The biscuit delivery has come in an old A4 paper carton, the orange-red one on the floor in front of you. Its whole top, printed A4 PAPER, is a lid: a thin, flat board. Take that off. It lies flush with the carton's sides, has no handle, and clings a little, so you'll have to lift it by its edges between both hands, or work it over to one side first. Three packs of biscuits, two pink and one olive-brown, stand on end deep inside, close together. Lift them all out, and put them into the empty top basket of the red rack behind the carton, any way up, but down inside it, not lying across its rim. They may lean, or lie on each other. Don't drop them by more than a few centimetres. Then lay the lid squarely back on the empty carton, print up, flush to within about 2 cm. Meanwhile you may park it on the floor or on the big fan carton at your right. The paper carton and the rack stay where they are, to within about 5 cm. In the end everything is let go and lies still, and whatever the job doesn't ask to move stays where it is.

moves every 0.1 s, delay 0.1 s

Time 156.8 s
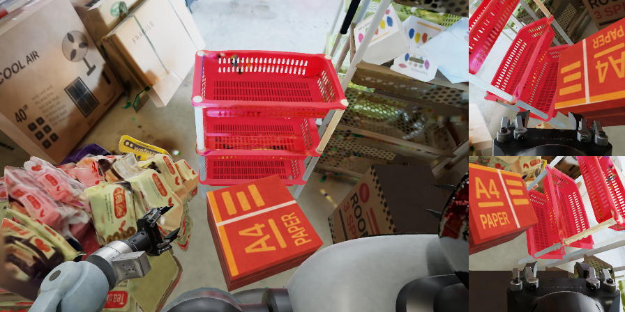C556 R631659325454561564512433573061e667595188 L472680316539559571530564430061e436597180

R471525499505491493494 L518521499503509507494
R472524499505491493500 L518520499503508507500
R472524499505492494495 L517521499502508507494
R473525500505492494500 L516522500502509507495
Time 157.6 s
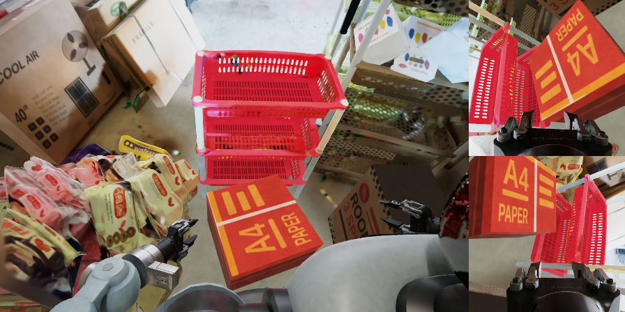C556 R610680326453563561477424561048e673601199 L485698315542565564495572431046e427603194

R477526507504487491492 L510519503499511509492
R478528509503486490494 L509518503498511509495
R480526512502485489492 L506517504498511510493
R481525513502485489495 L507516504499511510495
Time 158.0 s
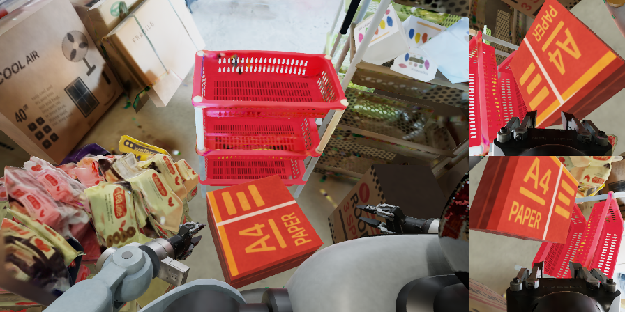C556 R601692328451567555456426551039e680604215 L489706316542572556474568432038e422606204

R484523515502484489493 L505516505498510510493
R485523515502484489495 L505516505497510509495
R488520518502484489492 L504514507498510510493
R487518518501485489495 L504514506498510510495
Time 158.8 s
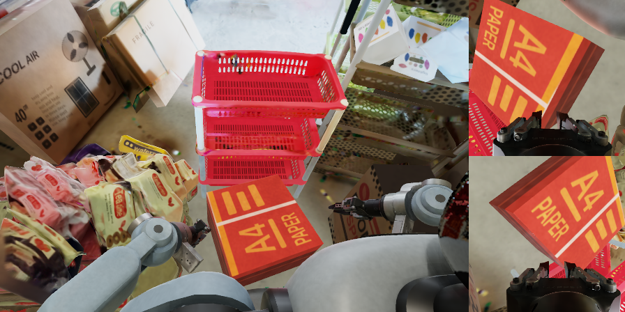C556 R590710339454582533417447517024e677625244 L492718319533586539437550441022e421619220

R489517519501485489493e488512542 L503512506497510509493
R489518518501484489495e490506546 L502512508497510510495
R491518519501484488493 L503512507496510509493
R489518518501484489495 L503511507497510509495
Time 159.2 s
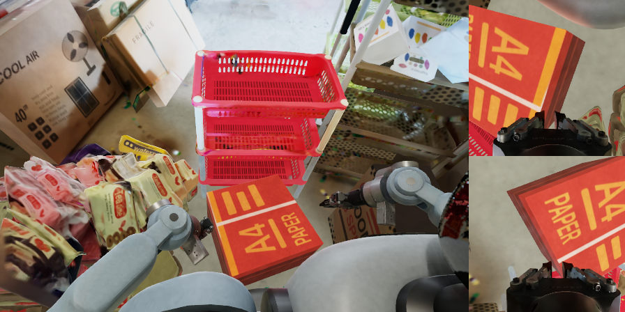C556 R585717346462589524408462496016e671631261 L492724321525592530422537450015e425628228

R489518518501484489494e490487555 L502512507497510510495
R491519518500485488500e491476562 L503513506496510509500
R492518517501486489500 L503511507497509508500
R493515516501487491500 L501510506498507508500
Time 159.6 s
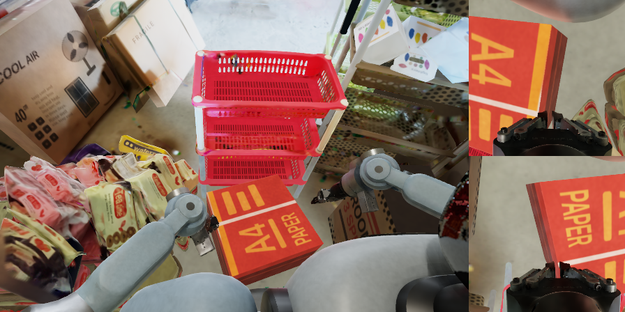C556 R580725352472594517406476475009e666629281 L493729323515596522411523460008e429636236

R495513512500490493500e486480540 L502509503498506506500
R499506509500495495500 L502505502498503503500
R500505507500496496492 L500504502499502503492e499499512
R498507505500495496492e491490518 L501504501499503503492e498498512
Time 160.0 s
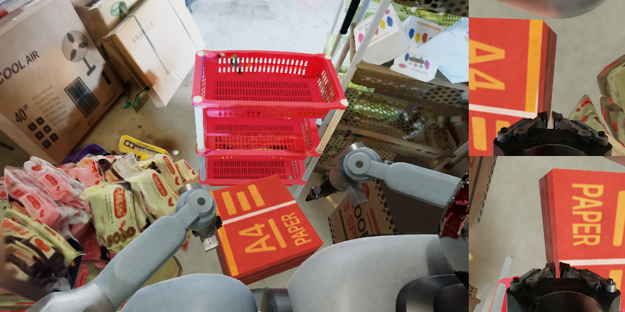C556 R578729356478597514408484463006e661623294 L493731325510598519407516466006e433640241

R496506506501495497500e490488520 L500504501499503503500
R498504507501496497500 L499503501499503502500
R500504505500497497500 L501503501499502502500
R499503504500497498500 L500503501499502502500
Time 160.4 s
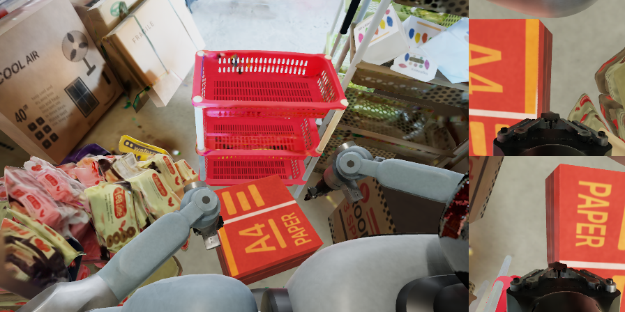C556 R577732357481597513410488457000e657620301 L493733325507598517406512469000e432640244

R499503504500497498500e492485517 L501503501e497496510
R498504504500497498500e491481521 L499503501499502502500e495494511
R500502506501497497500 L498502501
R501501503 L500501500
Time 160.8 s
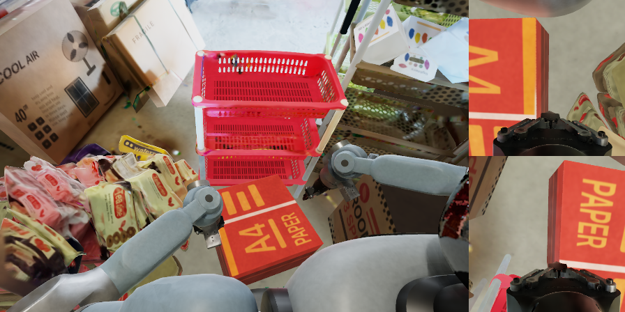C556 R576733359484598512412491454000e655616306 L493734326505599516405510471000e432639247

Re499495504
Re500495503
hold
hold
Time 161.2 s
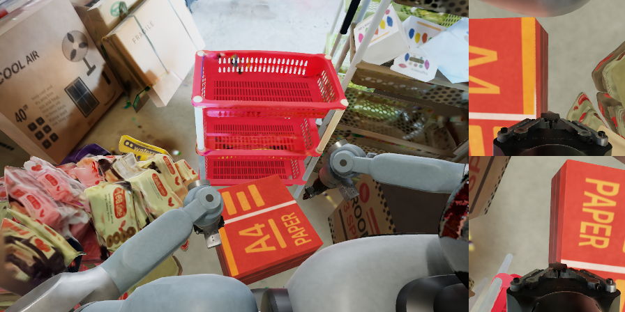C556 R577733359485598512412492453000e654615307 L493734326505599516405509472000e432639248

hold
R504513503 L504512500
R509526505 L507523500
R511534502 L507529499
R508534499e487502509 L504529499
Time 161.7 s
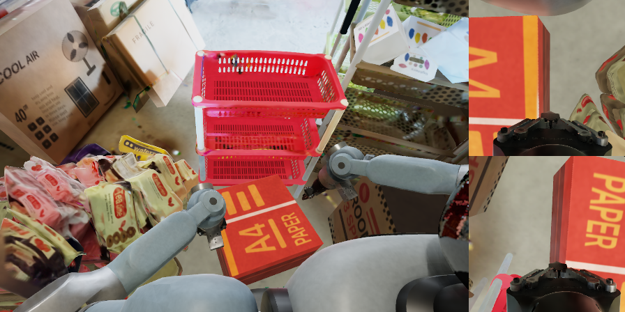C556 R578739361484598512412492453000e652616308 L495739326505599516404509472000e435642248

R499521497e487496512 L504522499
R496509497 L504514500
R490501498 L507507503e503502508
R488501495 L509503505e503502509
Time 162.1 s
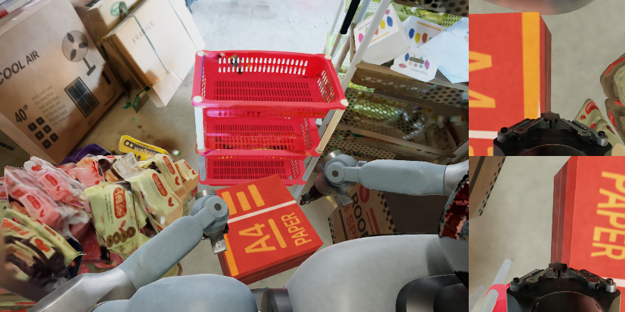C556 R577746360485598512412492453000e647617311 L497747326505599516405509472000e438645249

R488501493e491492510 L511500506
R487501493e490490511 L510499505
R493499496 L509499503
R493499496 L508499502
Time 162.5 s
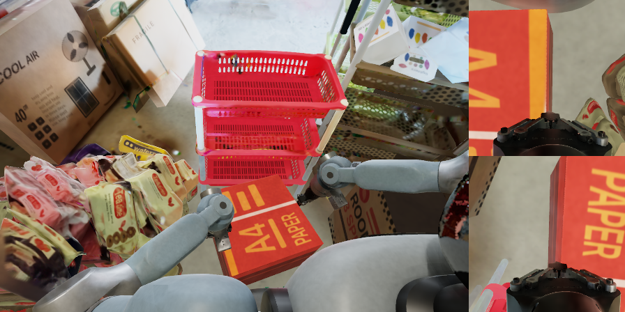C556 R574747359486598513412493454000e645615314 L499748327503599515404507471000e440646252

R493499496 L508499502
R493499496 L508499502
R493495496 L508495502
R493491496 L508490502
R494480496 L509479503
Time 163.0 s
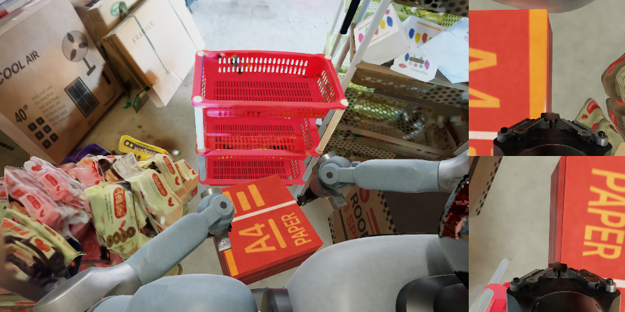C556 R574746359486598513412494454000e645614314 L499747327502599515404507471000e440646252

R494471496e508478505 L508470504
R492465499e508473507 L508464506
R493465499 L508462505502501498500
R494479497 L509475505502501498500e493492505
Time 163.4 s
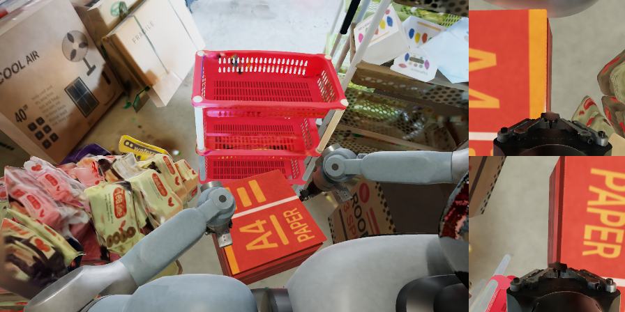C556 R574735359486598513412494454000e648608315 L499737327502599514405506471000e437644252

R494492497 L508488505502501498500e496495505
R493498496 L508496502
R494498496 L509497502
R494498496 L509497503
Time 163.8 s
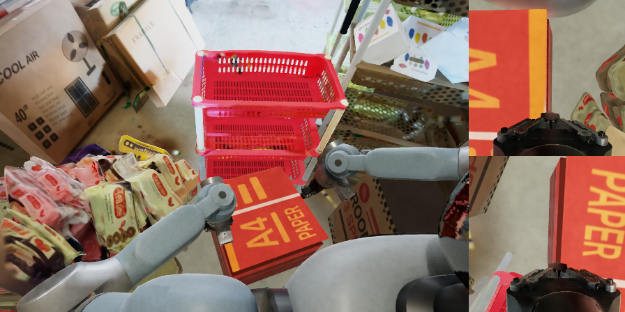C556 R574732359486598513412494453000e650604315 L499733327502599515404506471000e435641253

R494498496 L509497503
R494498497 L509497503
R493498497 L509497502
R493498497 L509497502
R494498497 L509497502
R493498497 L509497502
R493498497 L509497502
R494498497 L509497502
R499478496 L514476503502501495500
R504457496499501502500 L519456504502501493500
R504445499500501503500 L519444507503501494500
R504444498500500503500 L518443508504501494500
R508446497e521463490 L522443507504502493500e488483511
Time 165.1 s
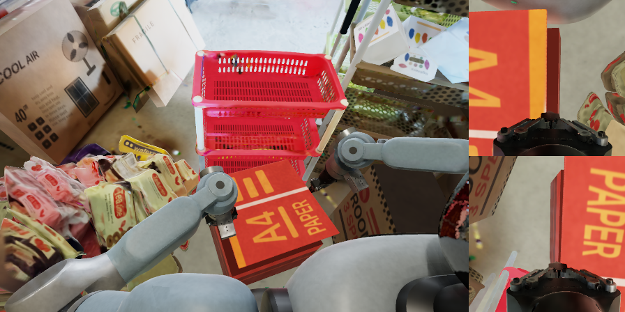C556 R579717358486598512411493455000e657596312 L504718327508598516405512472000e432638254

R510447497500500503500e520462488 L524444507504502493500e489482516
R514457496 L527454506504502493500
R515467494 L528464504503502494500
R518474493499500502500 L531471504503502494500
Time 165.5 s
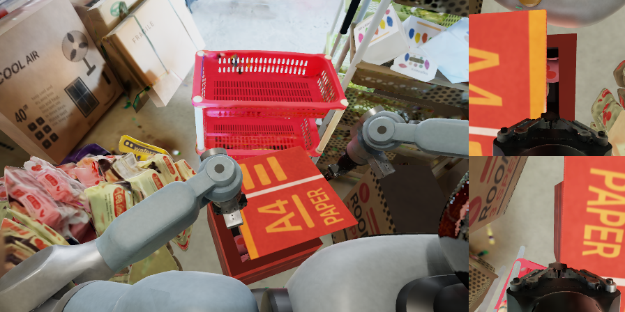C556 R586698358485598513411492456000e665583306 L511700328516597519406520474000e430633259

R521476496499501502500e516477482 L535473505503501494500e502493523
R524482496e513470483 L539479503502501494500e503493527
R527486496499500503500 L540483504503503494500
R529490494 L543486503503503493500
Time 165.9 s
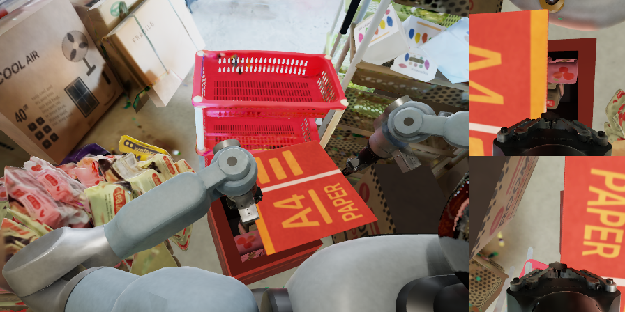C556 R598690358484598513410491457000e672575298 L523691329521595521407526475000e432633267

R529493495e508476484 L543490503502502494500
R529496496499501502500e507479485 L543493502502501494500e514501525
R530498496499502502500 L543495503502501494500e512497527
R529499495498501503500 L542496504502502494500
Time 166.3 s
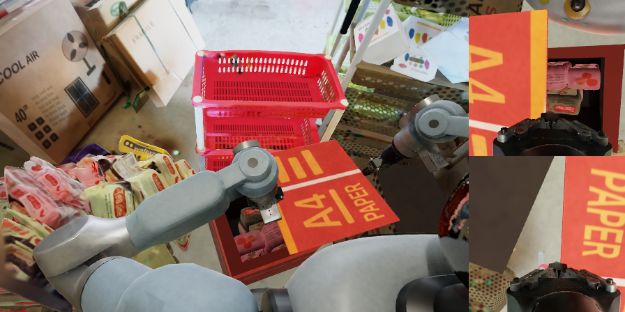C556 R612688357484598513410491458000e675566291 L538689329527594522408532476000e438636275

R530499496498501503500e506488485 L544497504502502494500
R530499497 L543496503502502494500
R530499497 L543496503502502494500e518501523
R529500496 L543496504502501494500e518498525
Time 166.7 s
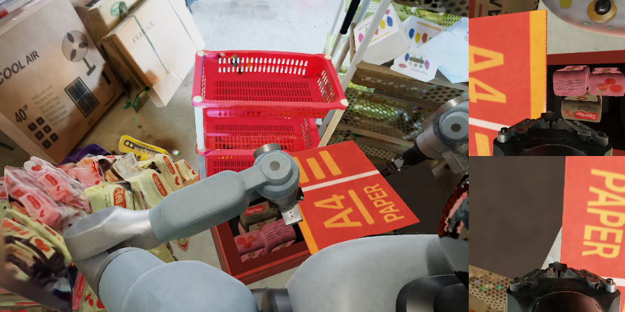C556 R627688357484598512410490458000e679564284 L553690330533592523410538479000e446639281

R529500496499502503500 L542496504503501495500
R529500496499502503500 L543496504502501495500
R530500496499501503500e503494490 L543496503502502494500
R528499497499501503500e501492493 L542496505502501494500e521501517
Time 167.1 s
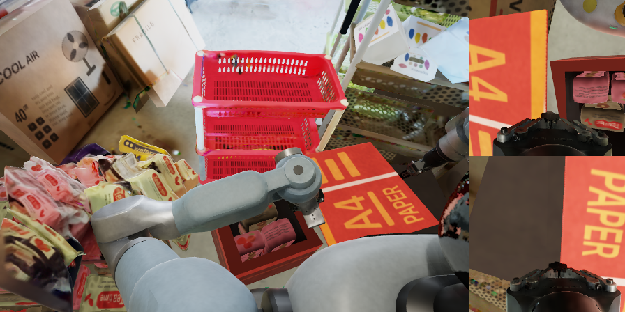C556 R642688356483598512409489459000e681563278 L567690330538589524412543480000e454640289

R529500496 L543496503502501494500e522499518
R529500497499501503500 L543495504502502494500
R529501496499502503500 L542495504502502494500
R529500497499502503500e498492500 L542495505502501494500
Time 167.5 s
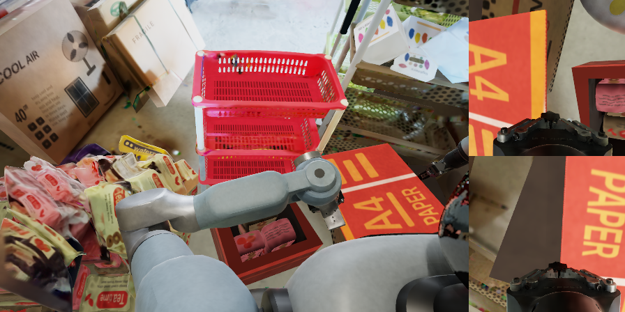C556 R657688356483598512409489460000e682561276 L582690331543587524414548482000e464642294

R529500497499501503500e496489504 L543495504502501494500
R529500497 L543495504502501494500e526500513
R529501497499501503500 L543497503502501494500e526499512
R528502496499501503500 L542497504502501495500
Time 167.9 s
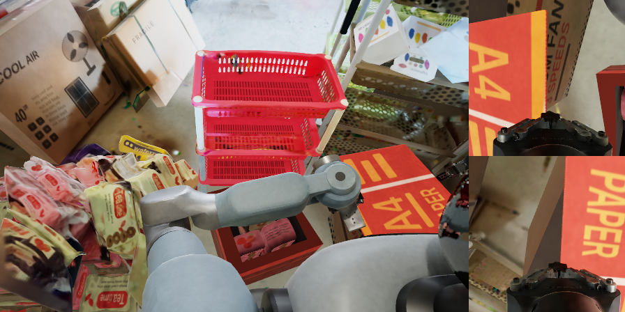C556 R672688356482598512409488461000e681559276 L597691331548584525417553483000e474643297

R527504495499501503500e495496510 L540496504502501495500
R518510495499501503500e493497514 L531501504502500495500
R510515495 L523507503502500496500
R501519493498501502500 L514512501
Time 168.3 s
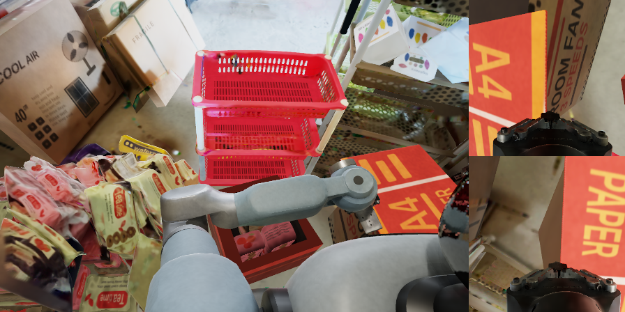C556 R684690356482597513408488462000e680559279 L609693332552581526419557485000e482645299

R496518495 L510511501
R493513498 L508507501e501498502
R493509498 L507503501e500497504
R492507498 L506500502
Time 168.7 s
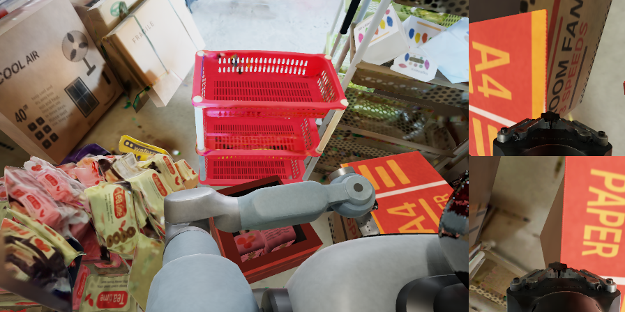C556 R686696355482598512408488463000e679561283 L611699332552581526419557485000e483646298

R491507498 L506500502
R495505500499499503500e496501509 L501499501
R500502501499499503500e495501510 L496497500
R506500502 L491497498
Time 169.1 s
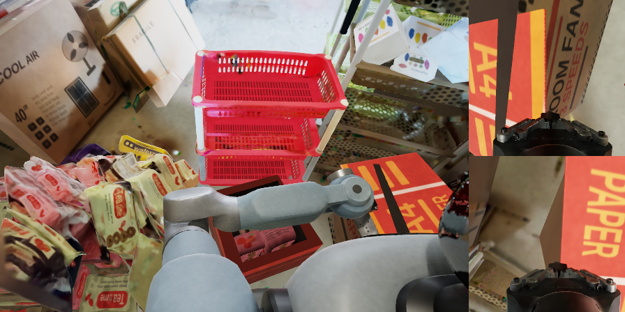C556 R685698355480597511408486463000e678562285 L611699332553580526420558485000e482645298

R513501501 L488498497
R517491502 L479504500501505502514
R516481503 L473509504503511505509
R512471503 L466512509505514507516
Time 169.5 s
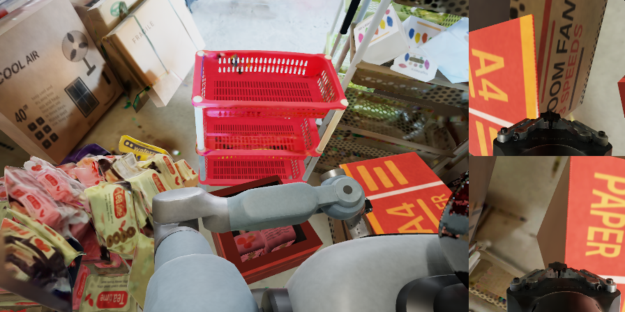C556 R687696356478597510409483462000e677562286 L606699330555580524419558491005e476644298

R509467501 L465512508505516508510
R505473501 L462513508505517508517
R504482500 L464512509505517508512
R505493497 L462513509506516509517
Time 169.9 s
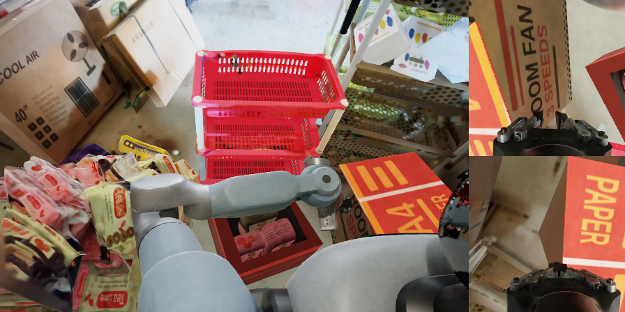C556 R688684357478597511409484462000e678557283 L593703332552584516415550516023e466636301

R505499498 L464512509506516508512
R505502498 L465513508505516508517
R505502498 L466512509505515508511
R505501498 L466512509505515508516
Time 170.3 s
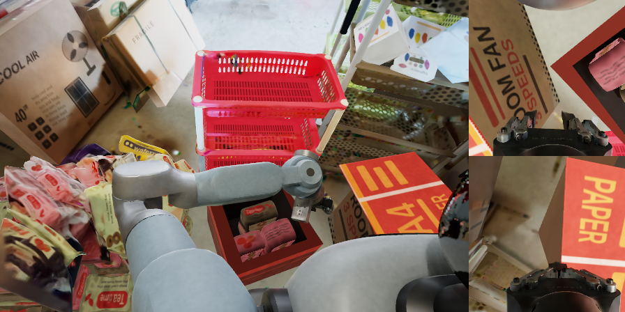C556 R688683357478597511409484462000e678556282 L580708334547588511417539541042e459628304

R505502498 L466512508505516508511
R504501498 L465512508505516508516e489468513
R503501499 L464512509506516508511e491464515
R502500499 L460512511507517510517
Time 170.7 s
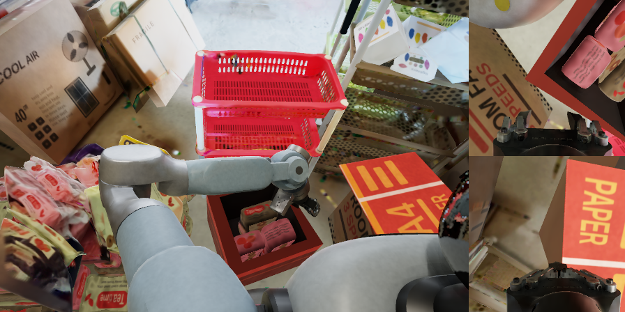C556 R689683357479597511409484462000e678556281 L569712336540591507427528563060e455619307

L461513508505517509512
L464512508505516508517
L462513509505515509512e498467512
L476508506503509506508e503469513
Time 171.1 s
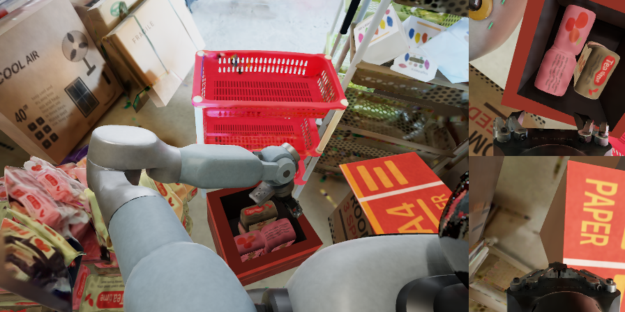C556 R689683356479597511409484462000e678556281 L555716339532595505443515581079e452609310

L478506508504508505512
L478507506504510505510
L477507505503509505507e504475509
L484504504502505503500e507475510
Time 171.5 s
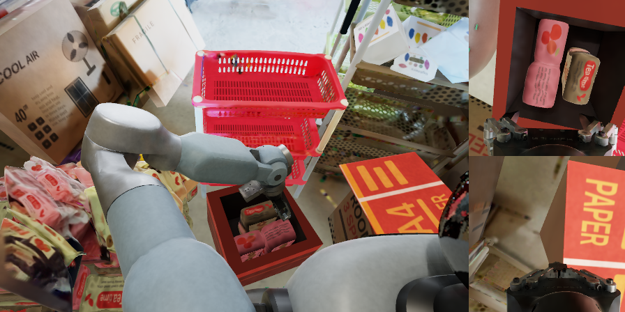C556 R690683356479597511409485462000e678556281 L547719340526596505455507589093e453600314

L486503506502504503510
L487504504502505503510
L488504505502504503507e509481508
L490503504501503502500e513477510
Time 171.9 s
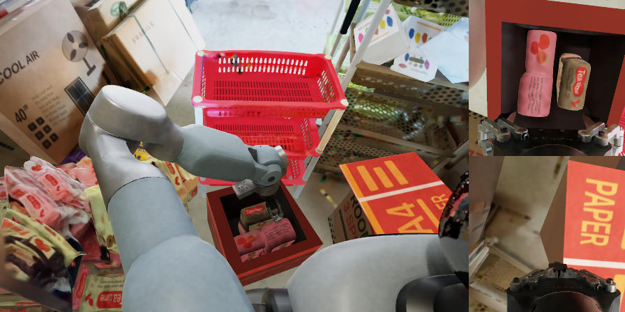C556 R690683356479597511409485462000e678556281 L542721341523597505461504592102e455593317

L490502505502503502500
L490502505502502502500
L493502503501503501500e511484506
L494502503501503501500e514481508
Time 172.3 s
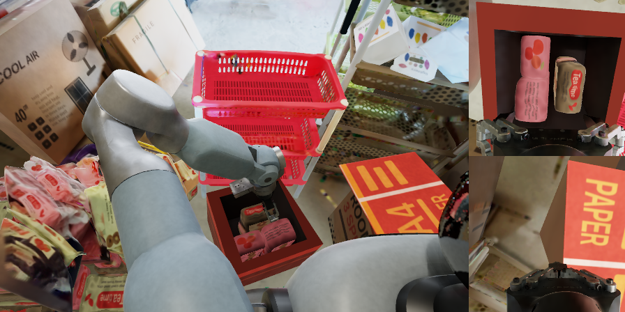C556 R690683356479597511409485462000e678556281 L540721342522597506465502594103e459587319

L490502505502502502500
L493502503
L497501502e507493503
L498500503e507493503
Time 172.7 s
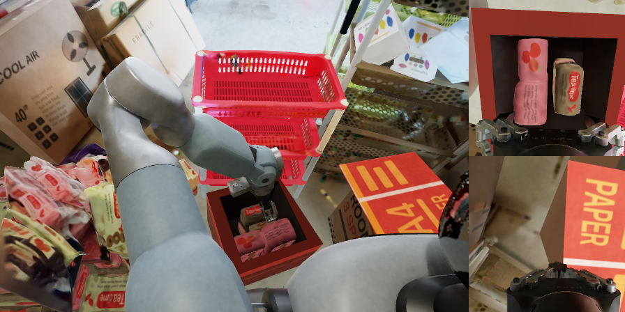C556 R690683356479597511409485462000e678556281 L538722342521598506467501595103e462582321

L497500503
L498500502
L499500502
L499500502
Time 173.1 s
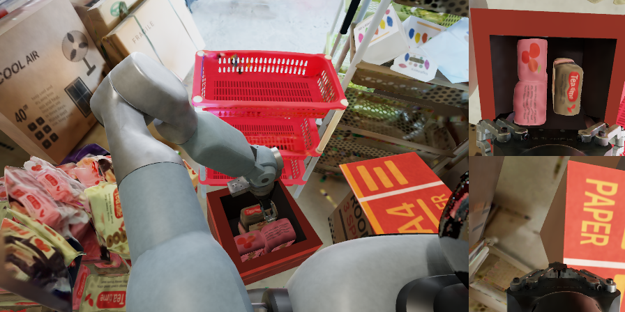C556 R690683356479597511409485462000e678556281 L538722342521598506468501595103e463581321

L499500502
L496512494500500498500
L493525486500501496500
L488531478499500497500
L490530478499500496495
L491530479499500495495
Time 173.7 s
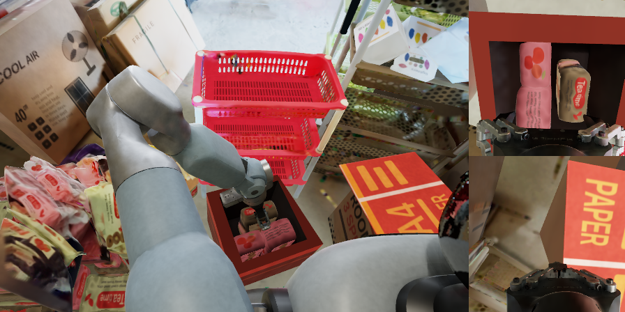C556 R690683356479597511409485462000e678556281 L536730338526596507468502595103e460587320

L489532478499500496500
L490533480499500496500
L491533482499500496500
L492535487
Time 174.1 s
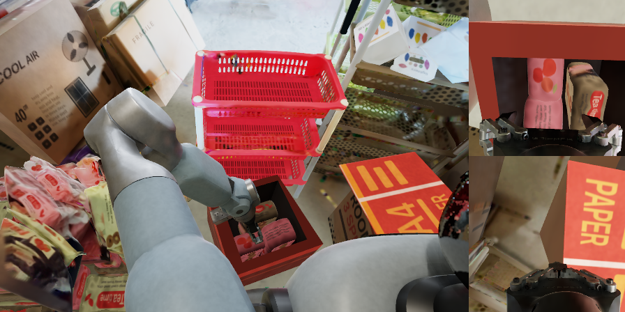C556 R690683356479597511409485462000e678556281 L533742331533594507469504595099e458596317

L494537491
L498530495
R497500500500499500514 L498531497e506527494
R493500499500499500506 L499535499e508530493
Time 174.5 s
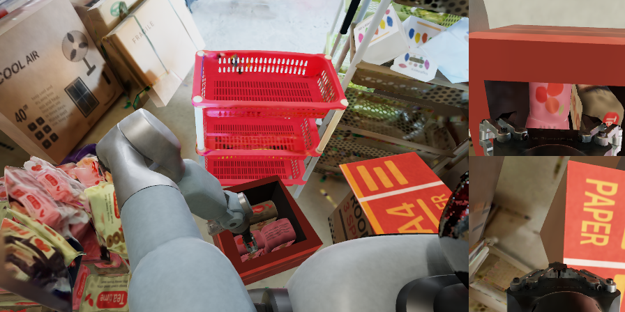C556 R690683356479597511409485462001e678556281 L531755328534594506469505595099e460606316

R494500499 L501525499
R482500497501496501500 L502518500
R469500495501493501506 L502517502
R470499496500494502507e498493498 L501515499
